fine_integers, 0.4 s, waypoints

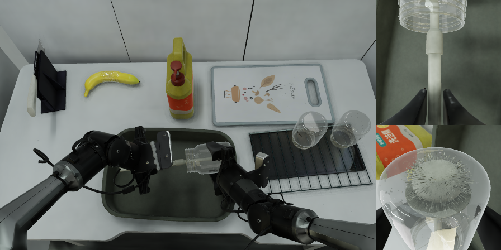R 276 -16 135, 71 48 -51, -55 -7 -83, 76. L 262 120 135, 19 -31 -93, -98 -14 -15, 15. Camera -5 0 869, 46 6 -89, 3 -100 -5
27571,-1623,13456,-17441,12387,-4310,7559,26160,12011,13548,22303,-19810,5460,1492

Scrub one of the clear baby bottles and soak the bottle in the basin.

27489,-1486,13455,-17484,12310,-4286,5540,25817,15051,13699,22308,-19718,5617,0
